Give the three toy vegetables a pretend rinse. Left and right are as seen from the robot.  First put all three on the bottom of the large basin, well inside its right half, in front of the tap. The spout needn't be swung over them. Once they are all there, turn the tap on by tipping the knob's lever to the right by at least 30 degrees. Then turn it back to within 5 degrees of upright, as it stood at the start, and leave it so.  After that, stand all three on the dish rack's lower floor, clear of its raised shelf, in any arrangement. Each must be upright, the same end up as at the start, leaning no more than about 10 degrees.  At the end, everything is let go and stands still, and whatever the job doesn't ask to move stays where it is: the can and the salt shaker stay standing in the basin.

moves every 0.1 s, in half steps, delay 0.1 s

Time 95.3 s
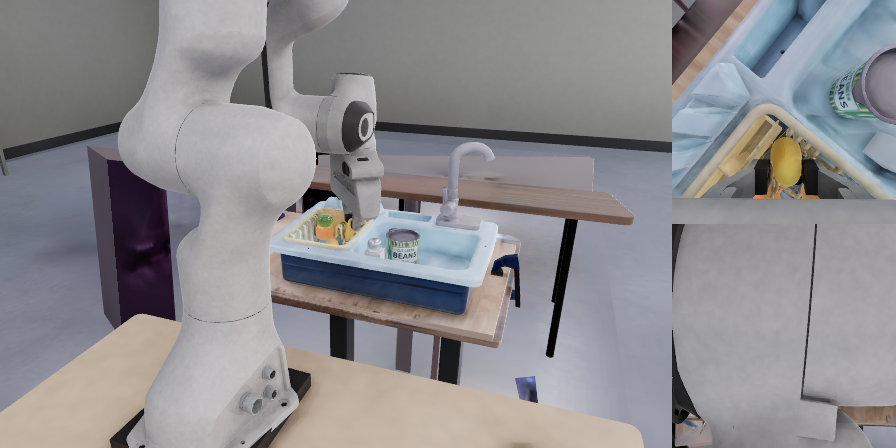C522 R507598489500600501529501404027e478460420

R498500495
R497500496
hold
hold
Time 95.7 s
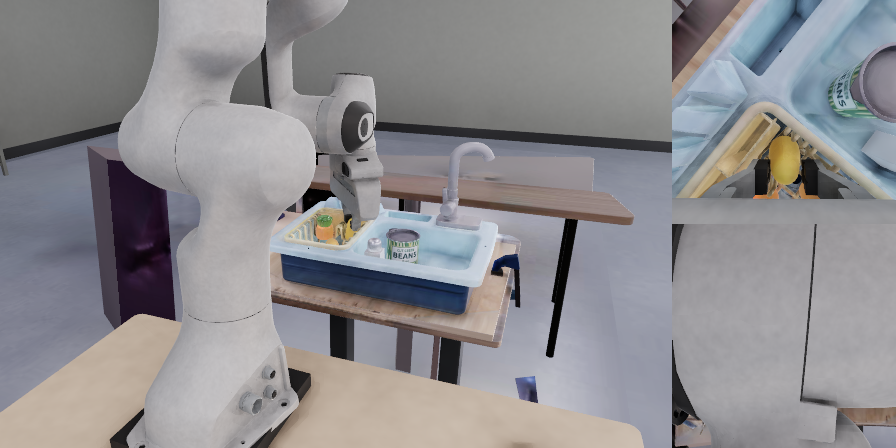C522 R507598488500600500529500404027e478460419

R500500500500500500495
R500500500500500500495
R500500500500500500494
R500500500500500500495
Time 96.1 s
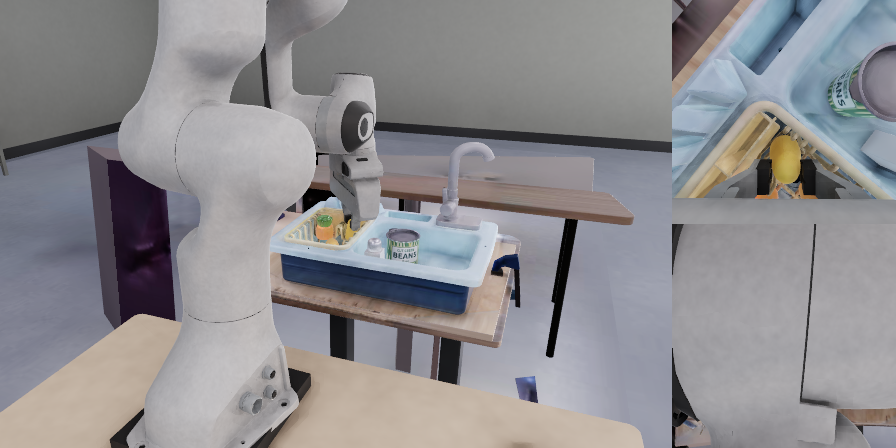C522 R506598488500600500529500404024e478460419

R500500500500500500495
R500482500500500500507
R500466500
R499428502
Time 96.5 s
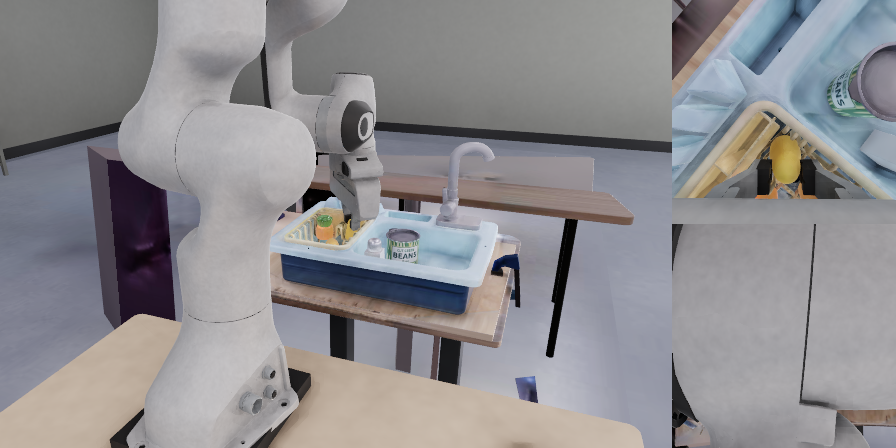C522 R506597488500600500529500404024e477460418

R498396504
R517396488502498501500
R537408473504494502500
R545436466504494502500
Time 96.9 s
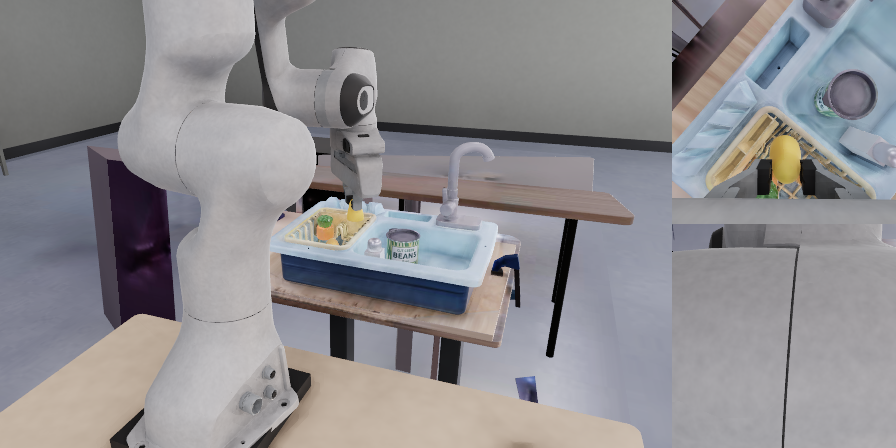C522 R508585487501600499530499404024e472456410

R560468451501492503500
R568492444501492503500
R574504440501492503500
R555508457501494503500
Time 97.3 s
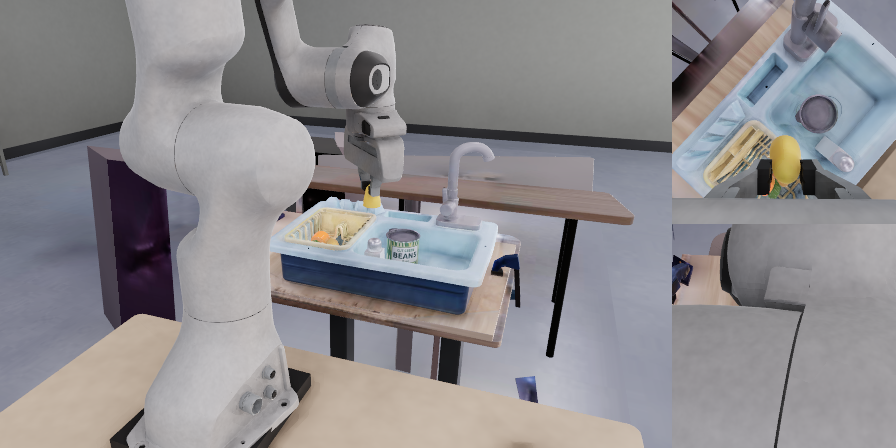C522 R516578480501600499533499406024e469455402

R557506458501492503500
R560504457502492501500
R570502449502490501500
R556502460502492501500
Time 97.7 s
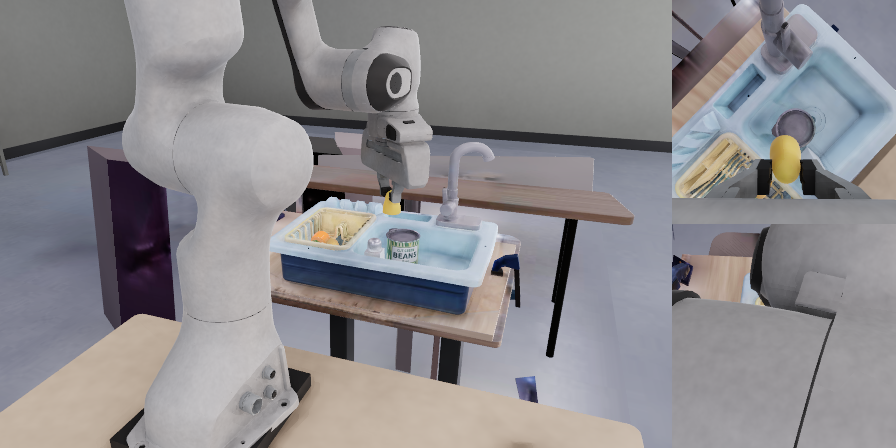C522 R525579473500600499537499407024e470455400

R561502455503492499500
R563502454501492498500
R571502447501490498500
R579514444501490498500
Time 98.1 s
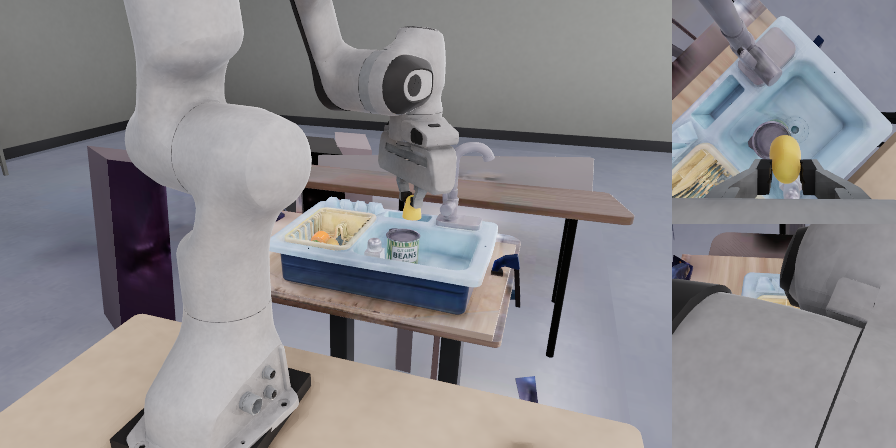C522 R534579466499600500540500408024e472455399

R582526443501488498500
R567528461501490498500
R550556479499494497500
R534580494
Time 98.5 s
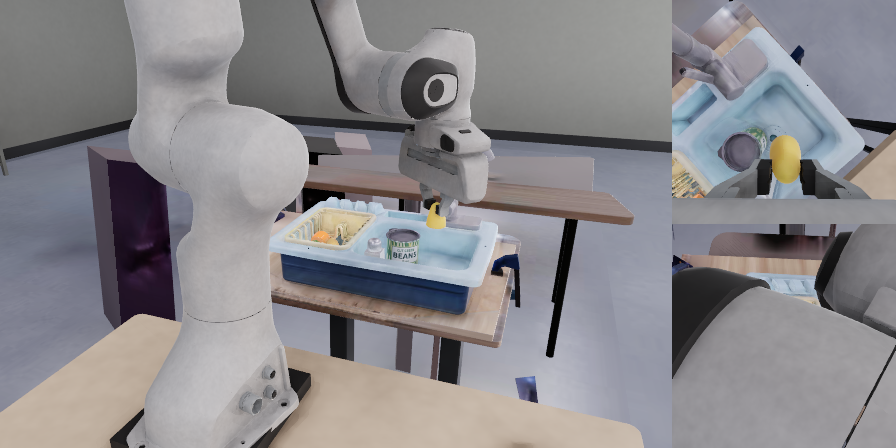C522 R543580457499600501543501410024e474455399

R523574502
R518580504
R517576506
R517566506
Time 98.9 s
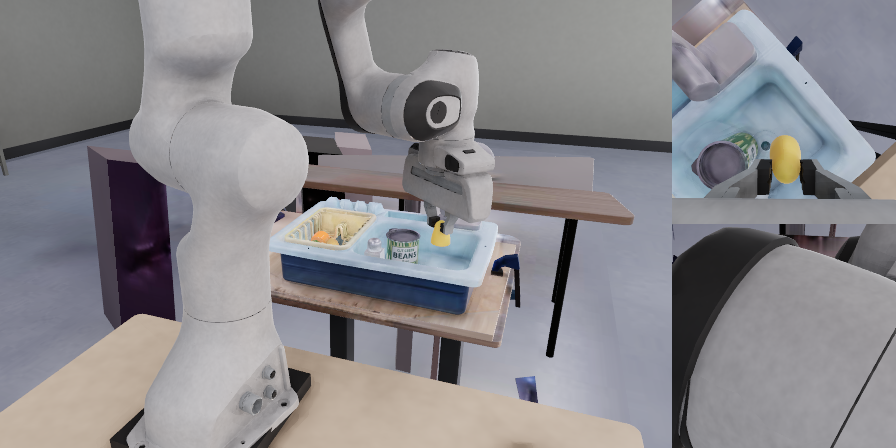C522 R544588456500600500544500410024e480456404

R516562508
R515556509
R515550509
R515544511
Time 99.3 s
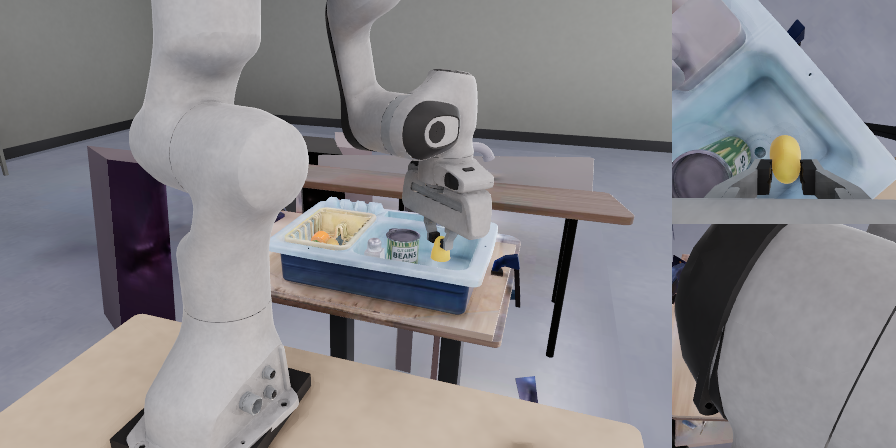C522 R544595456500600499545499410024e484458409

R514538513
R514536513
R516536514
R516536514
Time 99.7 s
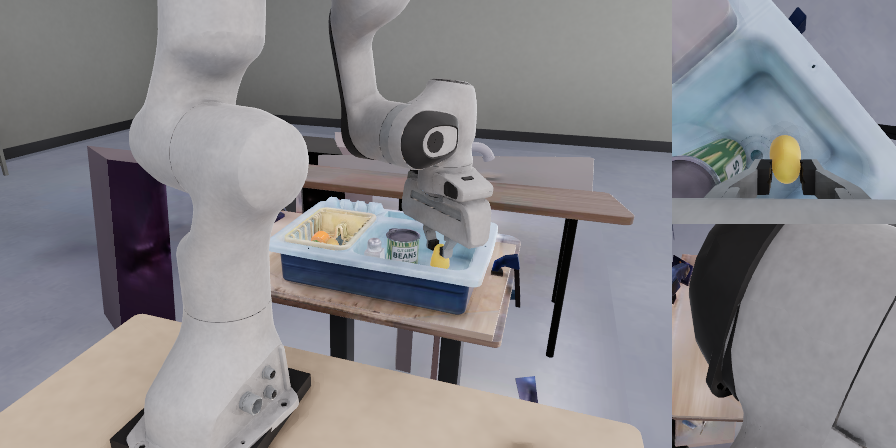C522 R544598455500600499544499410024e486459411

R516536514
R516532514
R516526514
R516522514
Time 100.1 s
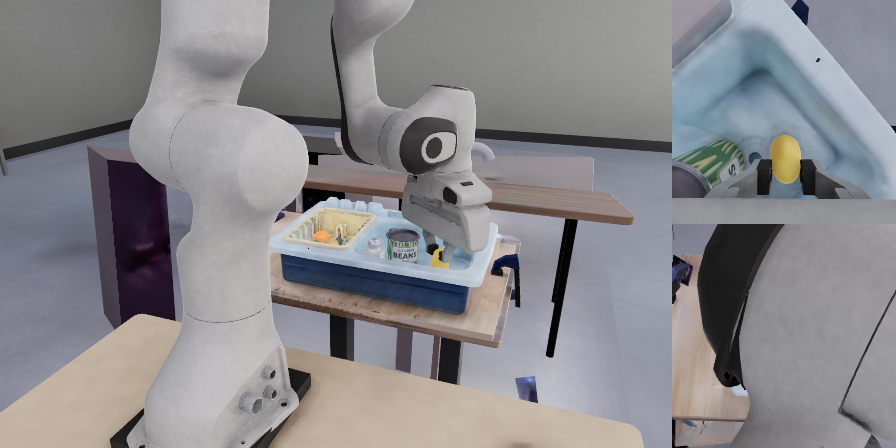C522 R544600455500600499545499410024e487460413

R516520514
R516518514
R516520512
R515518511
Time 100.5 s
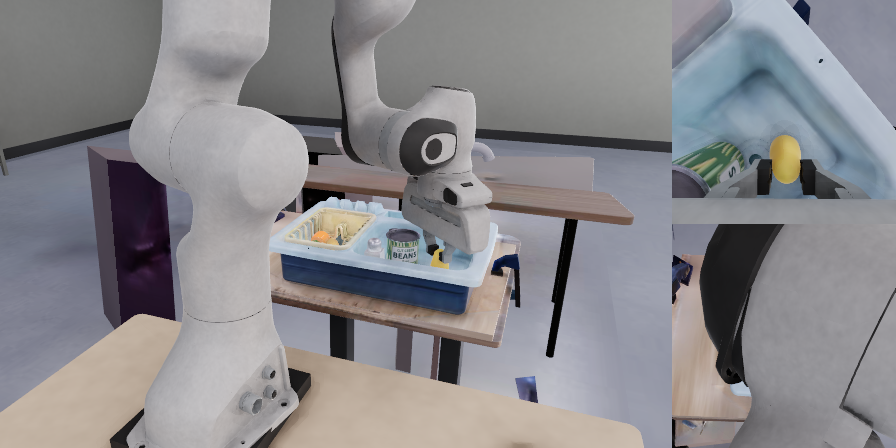C522 R544601456500600500545500411024e488461413

R511516505
R508510502
R503502499
R500496500
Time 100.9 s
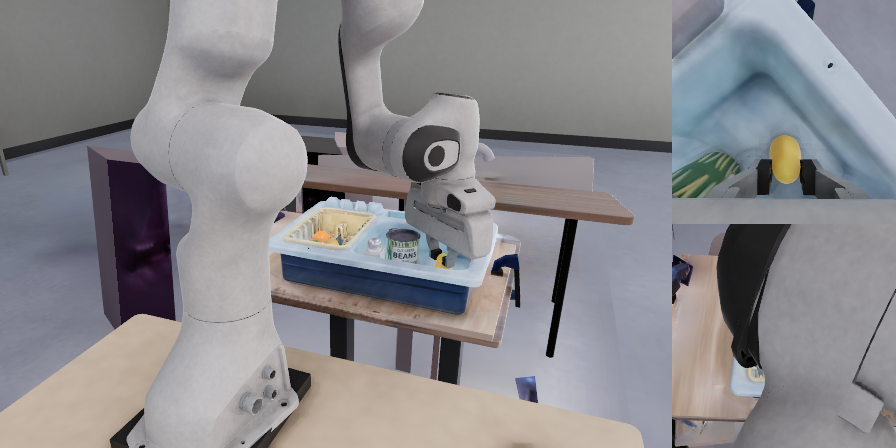C522 R546604457500600500545500411024e491462416

R497492501
R496492500
R496492498
R496492498
R496492498
R496492498
R496494498
R495494497
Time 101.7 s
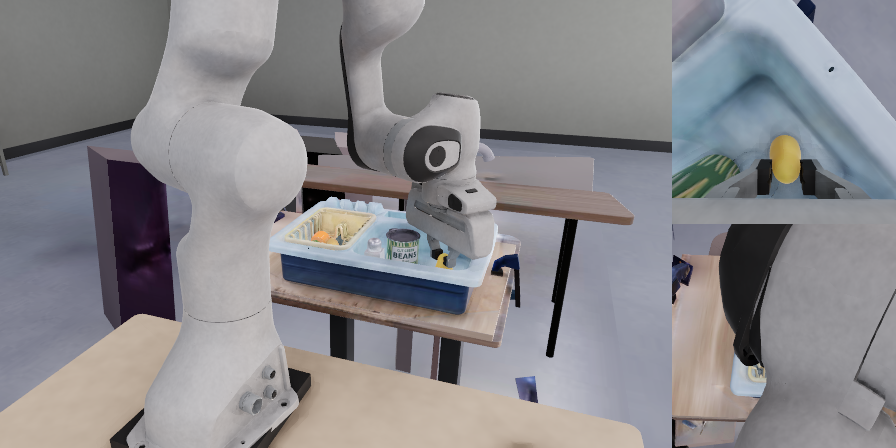C522 R547603458500600500545500411024e491462416

R495498496
R494500495
R494500495
R495500496
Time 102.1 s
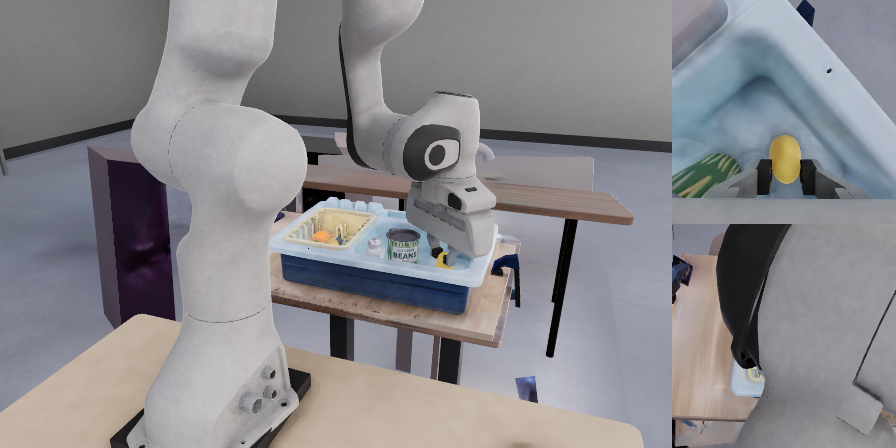C522 R546603457500600500545500411024e491462416

hold
hold
hold
hold
R502500501500498500514
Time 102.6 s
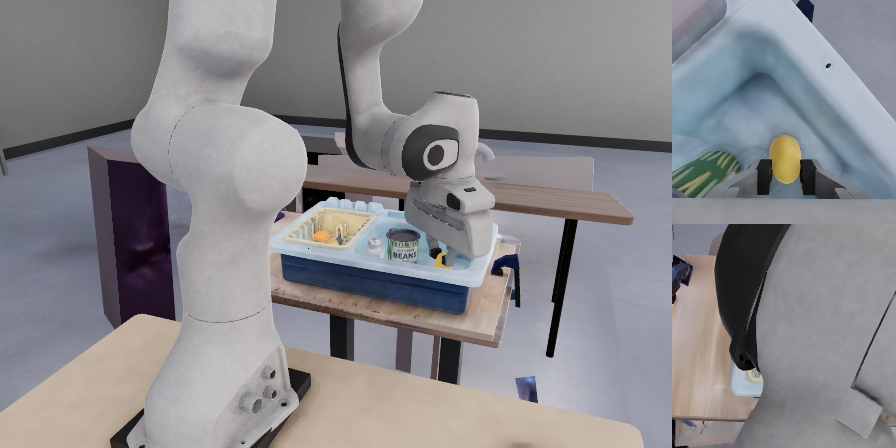C522 R546603457500600500545500411024e490462415

R502500501500498500511
R502500501500498500506
hold
hold
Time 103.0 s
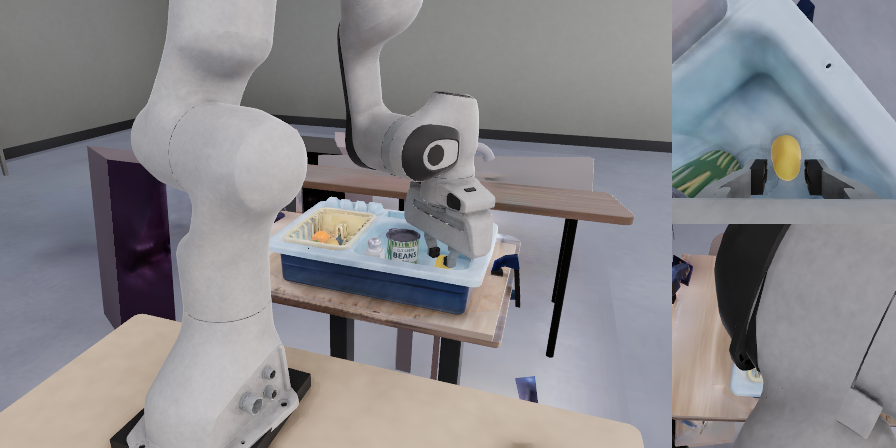C522 R546603457500600500545500411032e490462415

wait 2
R502480501
R502460501
R502420501
R502386501
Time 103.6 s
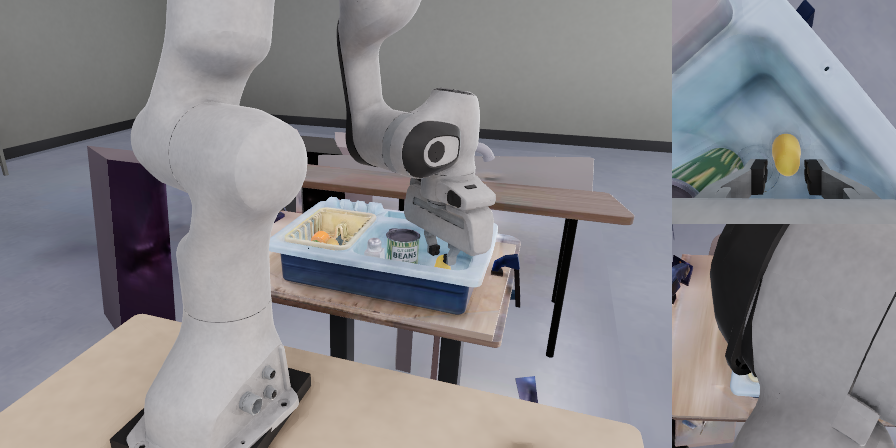C522 R546601457499600500545500411032e488461413

R478386510499516497500
R452400517499530497500
R425442523497544496510
R407478525497550496510
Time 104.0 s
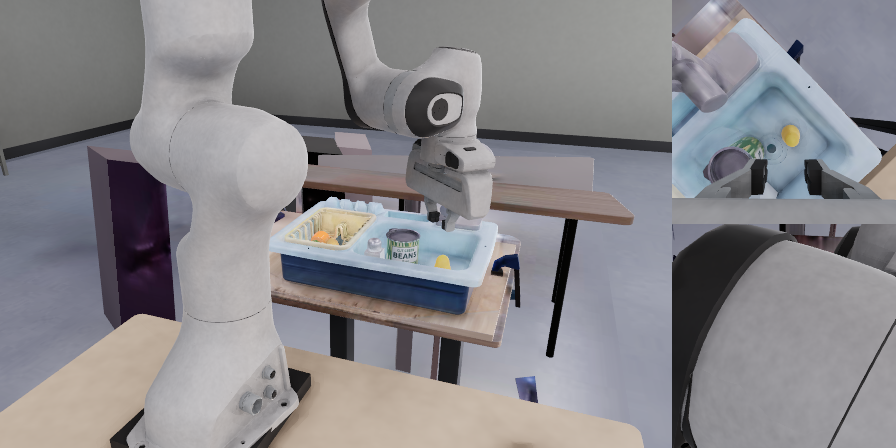C522 R543585459498600501537502407034e478456403

R400504524495554496505
R402514525495554496500
R409512526495554496500
R412510527498556495500
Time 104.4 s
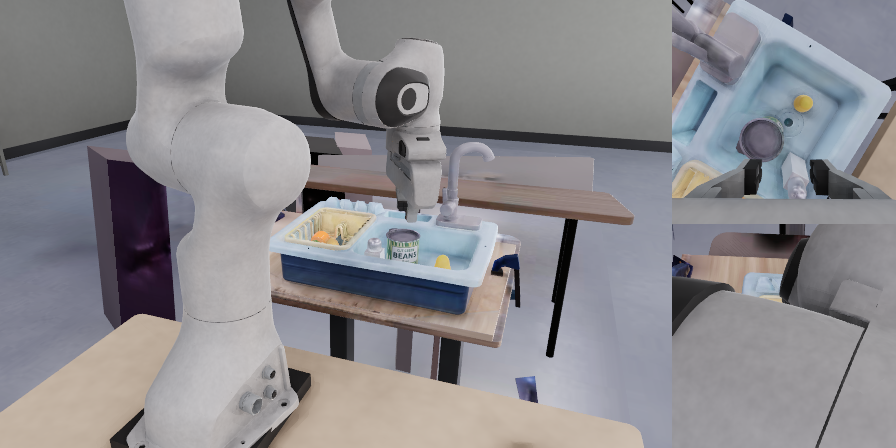C522 R528583464497600500511501401041e471454399

R414506528499556493500
R411504529501556494500
R411504529501556494500
R418504528503552495500
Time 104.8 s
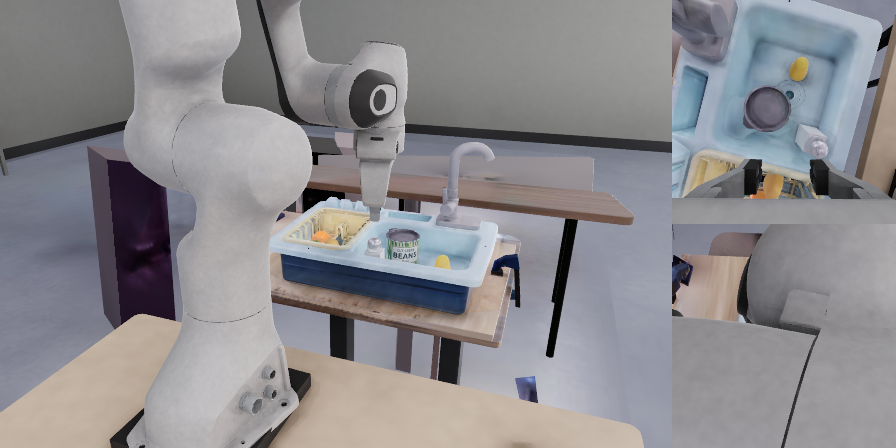C522 R515585468498600498484498401041e468454399

R436502523504542497500
R447502519504536497500
R457502515504532497500
R461504513502530496500
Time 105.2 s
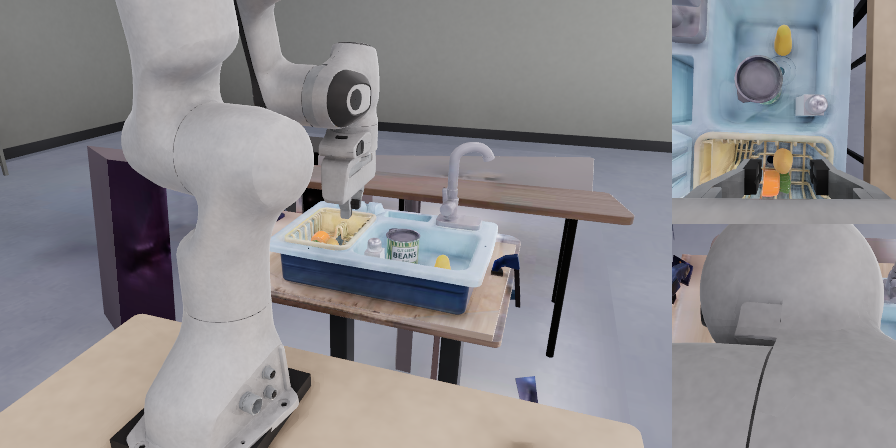C522 R505585472499600498464498407041e465454398

R465504513502526496500
R468504512504522497500
R476502509504516497500
R479502508504514497500
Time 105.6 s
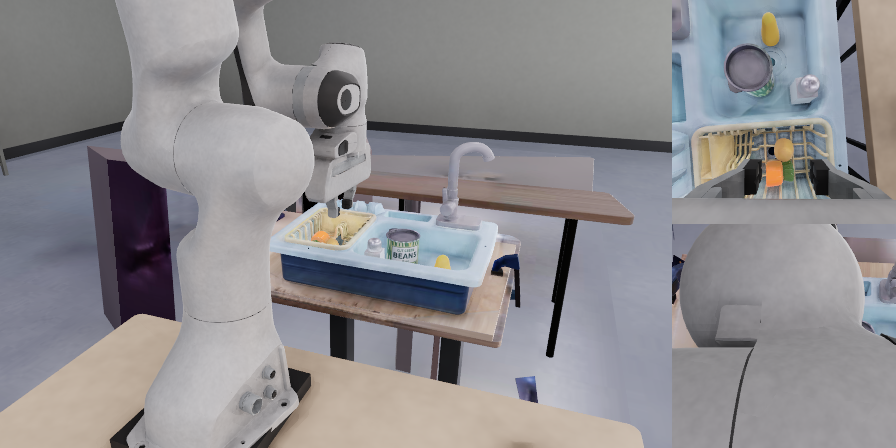C522 R500585474499600498454498411041e464454399

R480502506504514497500
R479502508504516497500
R476502509504516497500
R481502509504512497500
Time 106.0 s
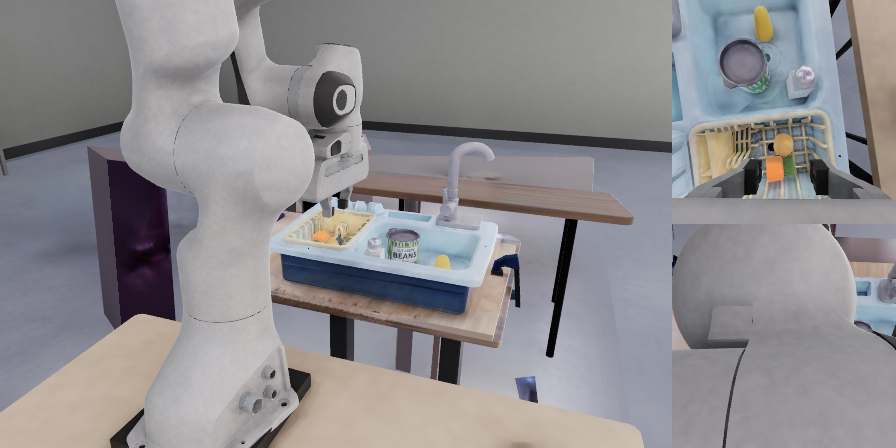C522 R498585474498600498449498414041e463454399

R486500507504508497500
R489500504504506497500
R492500503504506497500
R493500501504506497500
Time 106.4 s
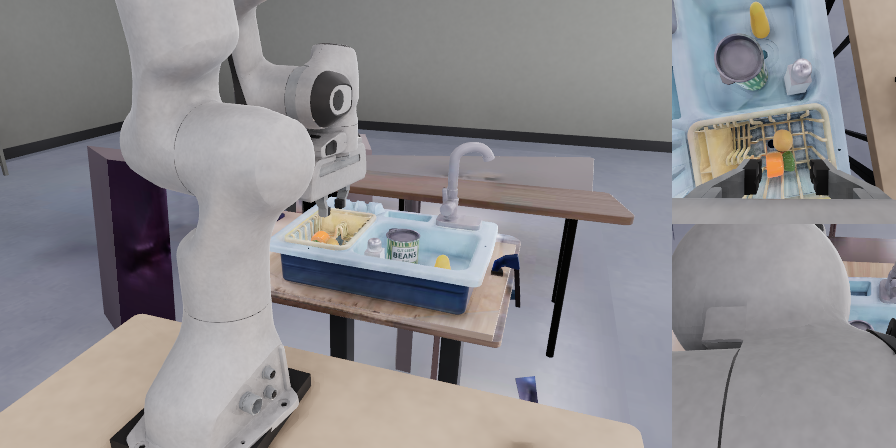C522 R497585475498600498448498415041e463454399

R493502501502506496500
R493502501502504496500
R496500500
hold
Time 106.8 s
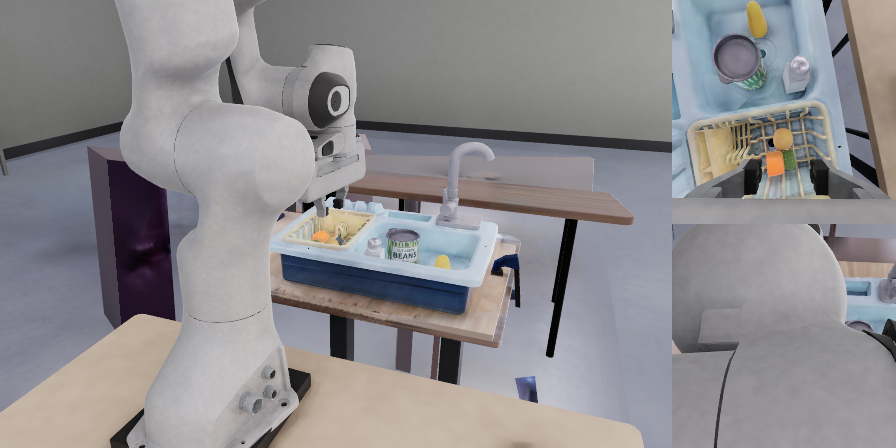C522 R496585475499600499446499416041e463454399

hold
hold
hold
hold
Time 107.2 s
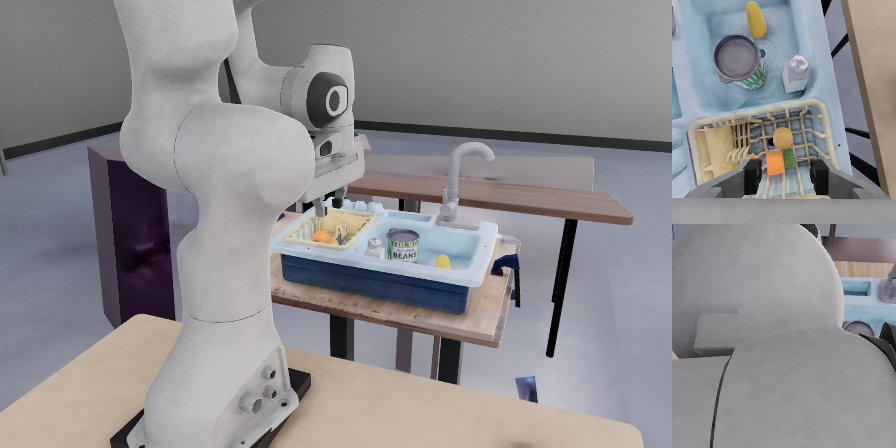C522 R496585475500600500445500416041e462454398

hold
hold
hold
hold
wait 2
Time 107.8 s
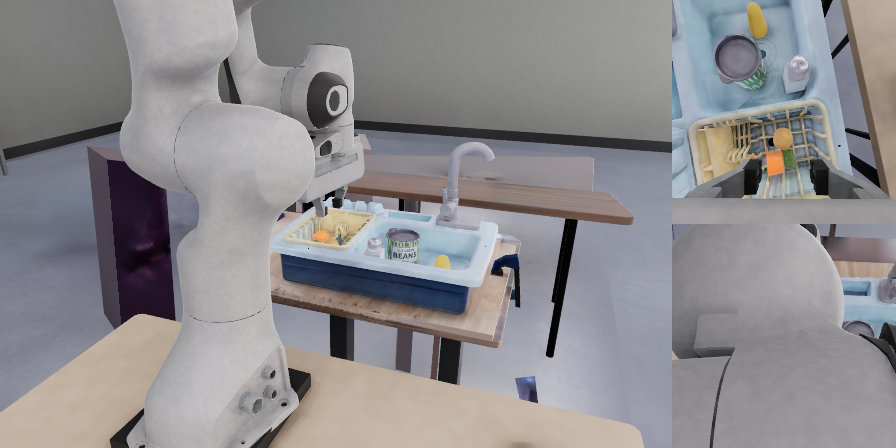C522 R496585475500600500446500416041e462454398

R504518502
R505534503
R505558504
R505574504
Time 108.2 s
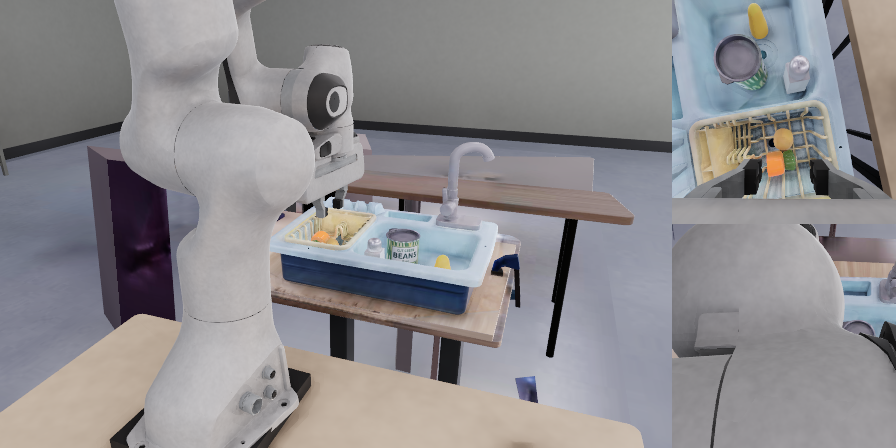C522 R496586475501600500446501416041e463454399

R504578506
R503574508
R502564510
R504554511
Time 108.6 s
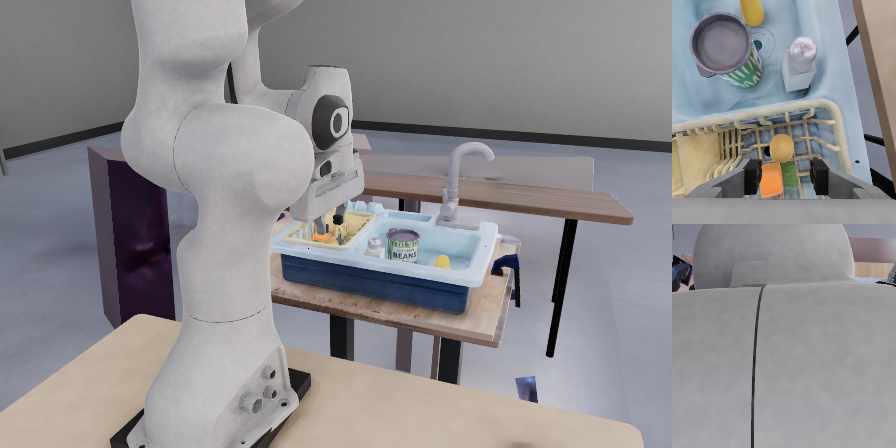C522 R496595474502600500446501416041e468455406

R505540513
R507534514
R508532515
R508532515
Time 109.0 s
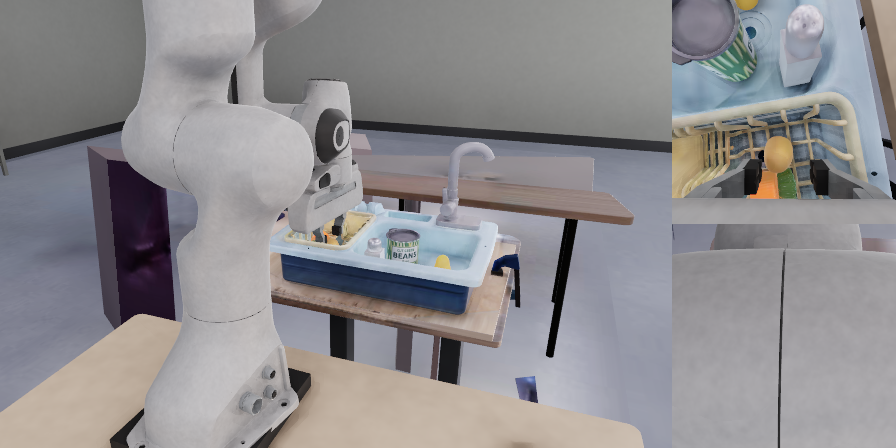C522 R495599474501600500446501416041e472457411

R509534513
R509532513
R509528513
R507522514
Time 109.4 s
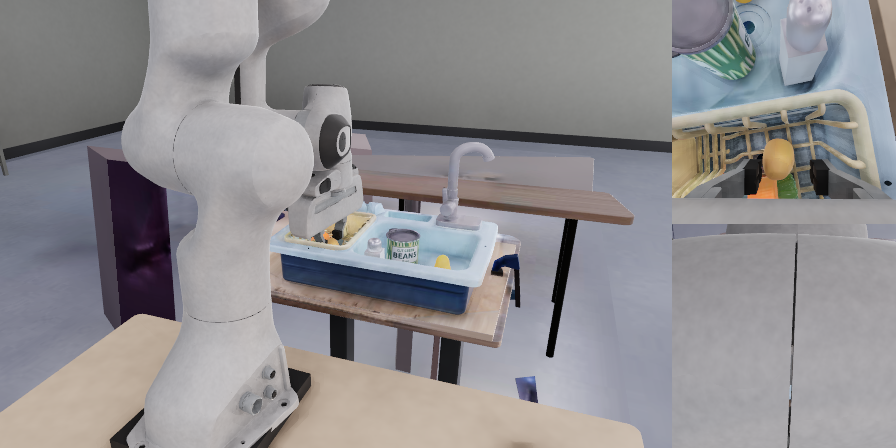C522 R496601474501600500446501416041e474457414

R507518514
R507516514
R507516514
R506514511
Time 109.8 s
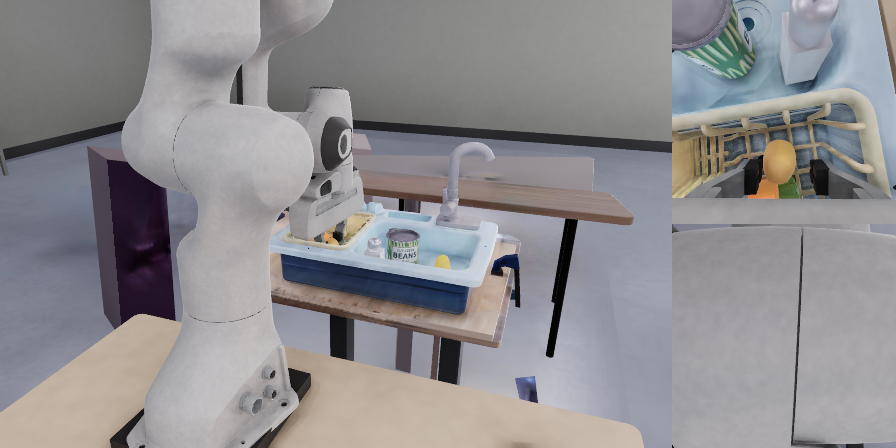C522 R496602474501600500446500416041e475458415

R503512508
R502508505
hold
hold
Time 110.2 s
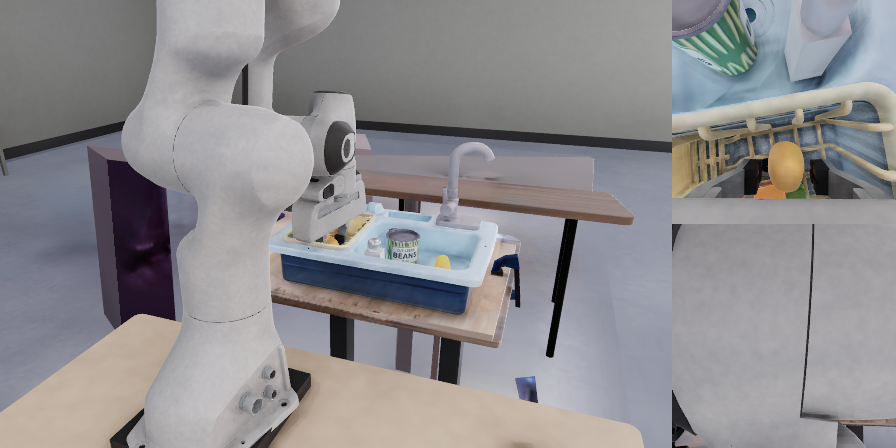C522 R497605476500600499445499416041e477459418

R499494497
R499494497
R499494497
R499494497
R499494497
R499494497
R499494497
R499494497
R499494497
R497496496
R498498495
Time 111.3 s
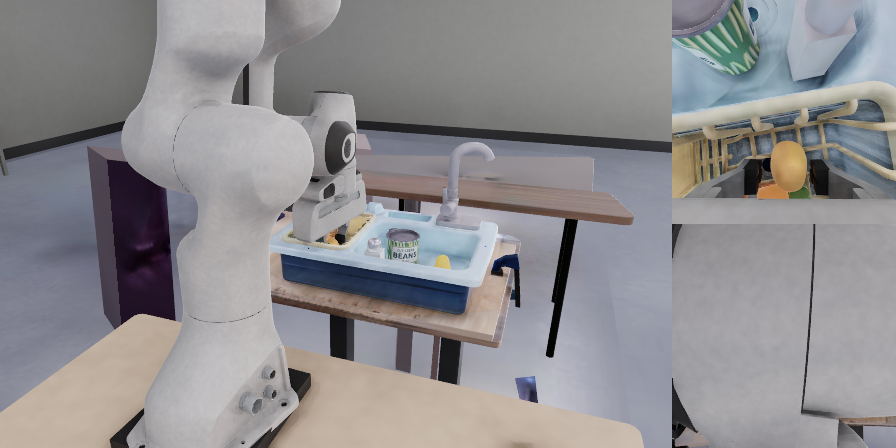C522 R497604476500600500445500416041e477459418

R498500495
R498500495
hold
hold
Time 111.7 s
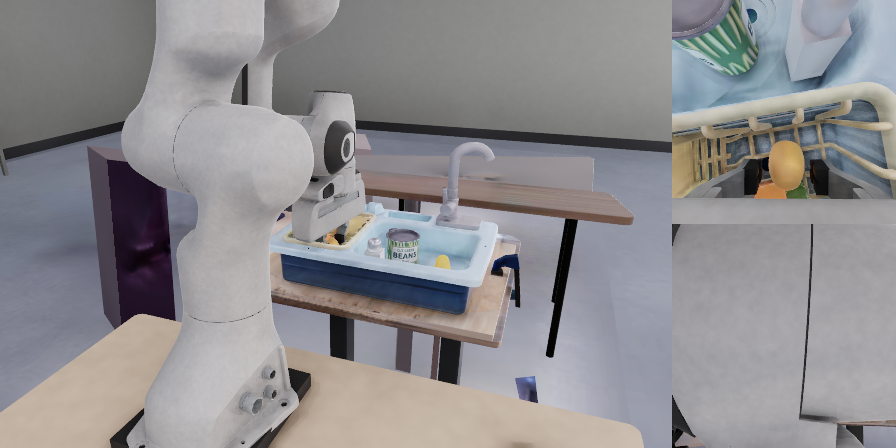C522 R497604476500600500446500416041e477459417

hold
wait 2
R500500500500500500495
R500500500500500500495
R500500500500500500494
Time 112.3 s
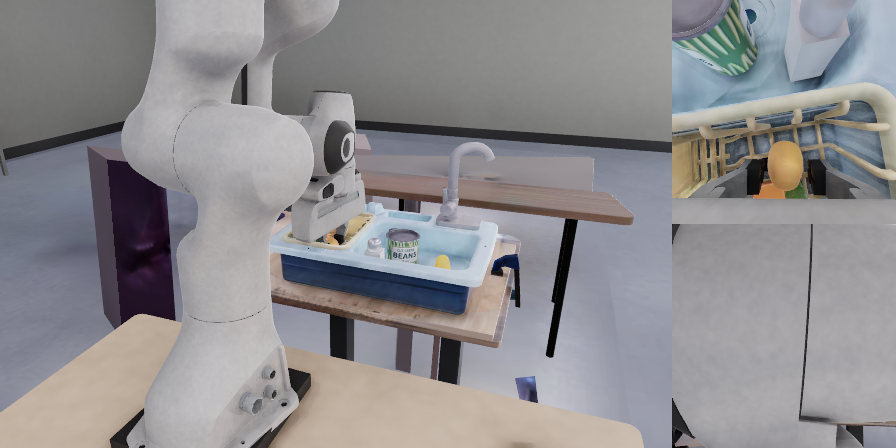C522 R497604475500600500446500416035e477459417

R500500500500500500494
R500500500500500500494
R500500500500500500494
R500500500500500500495
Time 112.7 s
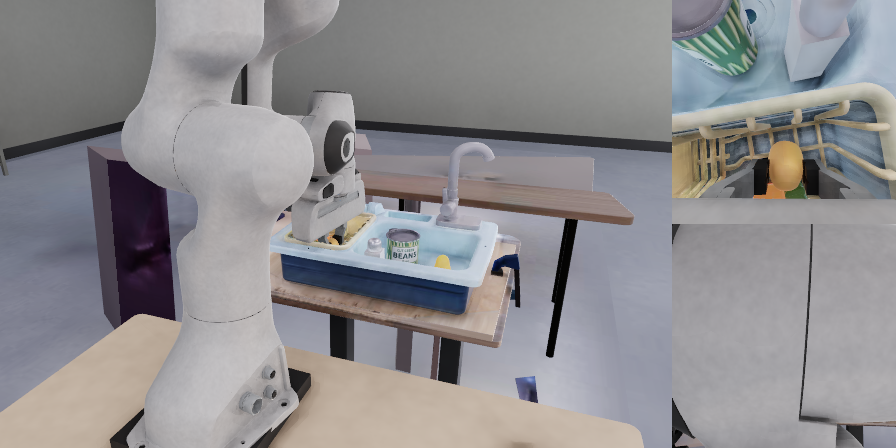C522 R497604475500600500446500416027e477459417

R500500500500500500494
R500500500500500500494
R500500500500500500495
R500500500500500500495
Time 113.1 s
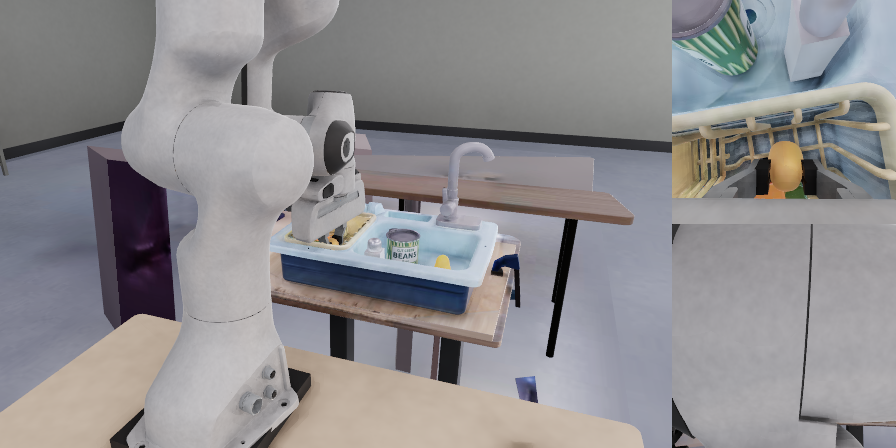C522 R497604475500600500446500416025e477459417

R500482500500500500507
R500462500
R500424500
R497390501
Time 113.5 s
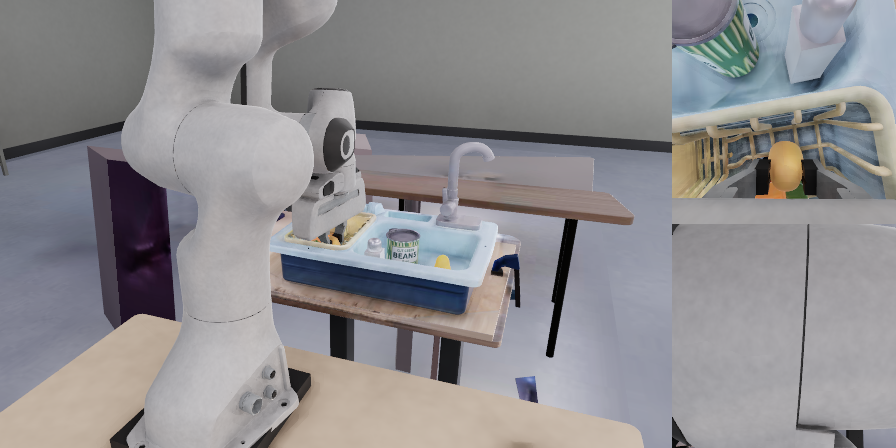C522 R497602475500600499446499416025e475458415

R509376500502490501500
R520376496503480499500
R532410493504466500500
R542448491504458502500
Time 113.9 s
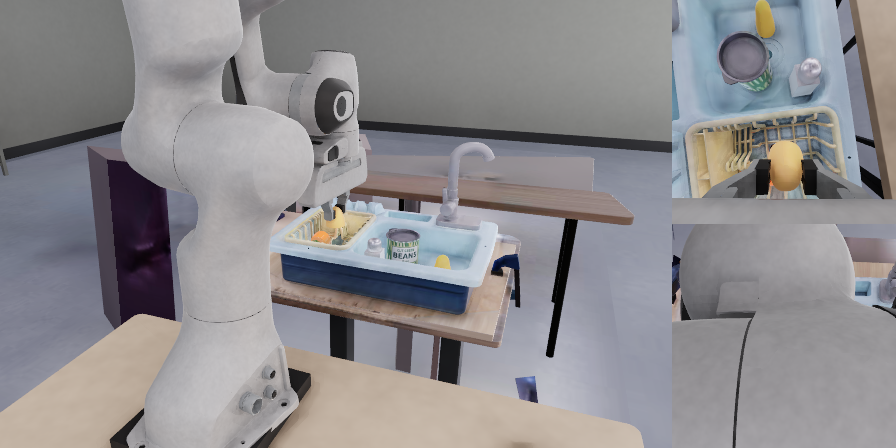C522 R499586475501600499452499413025e465454401

R548482492502454505500
R553504491499452506500
R555512495497450505500
R558512498498448504500
